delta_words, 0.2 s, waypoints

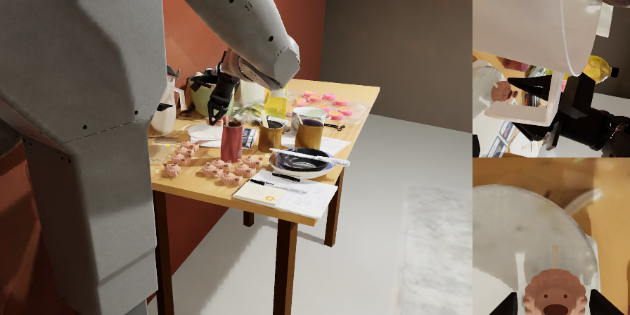R -75 419 1277, -34 94 3, 9 0 100, 47. L -197 306 1214, 59 35 73, 20 -94 28, 89. Camera 475, 0 40 92, 100 -1 0

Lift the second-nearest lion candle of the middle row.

R right 11 up 28 near 8 tipaway 0 open 1 L right 2 up 2 away 1
